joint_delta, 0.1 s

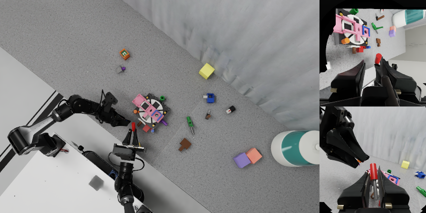R joints 60 81 -33 42 -48 -31, 296 -14 160, 87 49 -2, 48 -86 13, 15. L joints -16 84 -70 -51 55 1, 307 46 178, 31 -74 -60, -13 -66 74, 34. Camera 274 -165 1503, 13 9 -99, 61 -79 1

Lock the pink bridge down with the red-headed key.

R508530507468472515485 L500500500500501500501
